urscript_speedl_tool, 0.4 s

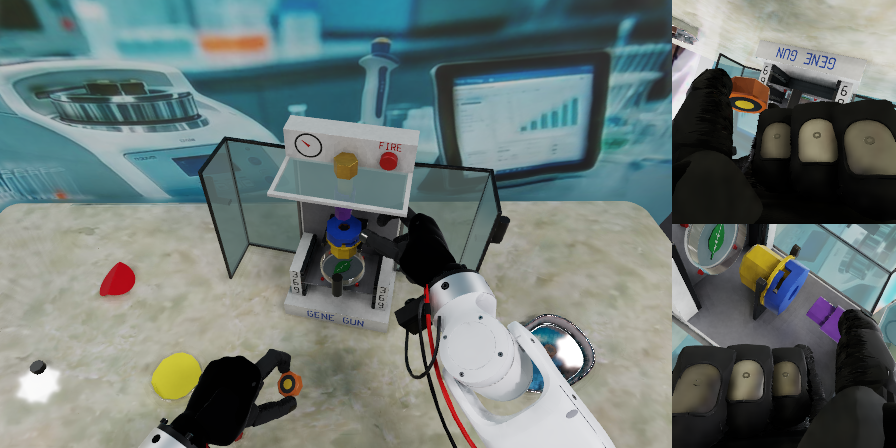R 62 472 445, -86 13 50, -52 -23 -82, 35, tips -40 -104 212, -40 -159 211, -15 -109 143, -2 -110 132, 8 -111 124. L -74 604 262, 84 46 27, -21 -18 96, 30, tips -27 106 210, -28 158 208, -10 112 139, 3 112 130, 13 114 120. Camera 715, 0 72 70, 100 0 0

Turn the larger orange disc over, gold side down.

speedl(in_tool([0.039, 0.089, -0.139, -0.55, -0.09, 0.84]), a=5) # right
rq_move(133) # right
set_thumb([-0.006, 0.007, 0.001]) # right
set_index([-0.008, -0.008, 0.002]) # right
set_middle([0.000, 0.000, 0.000]) # right
set_ring([0.000, 0.000, 0.000]) # right
set_little([0.000, 0.000, 0.000]) # right
speedl(in_tool([-0.164, 0.033, 0.013, -0.16, -0.93, 0.36]), a=5) # left
rq_move(216) # left
set_thumb([0.000, 0.000, 0.000]) # left
set_index([0.000, 0.000, 0.000]) # left
set_middle([0.000, 0.000, 0.000]) # left
set_ring([0.000, 0.000, 0.000]) # left
set_little([0.000, 0.000, 0.000]) # left
